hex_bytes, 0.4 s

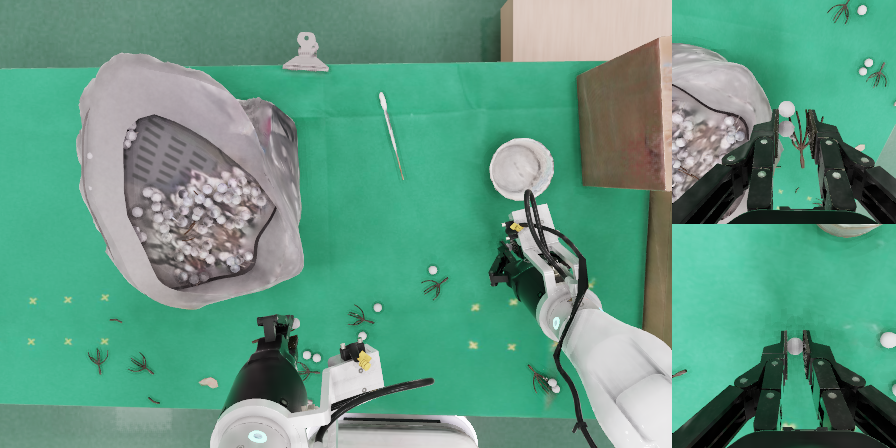R 229 858 -120, -4 98 19, 97 -1 25, 12. L -99 638 -198, -5 100 8, 16 9 -98, 23. Camera 889, -6 99 -10, 100 6 0

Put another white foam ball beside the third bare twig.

6D957566185676A1C7FFF800800800800800800F8D
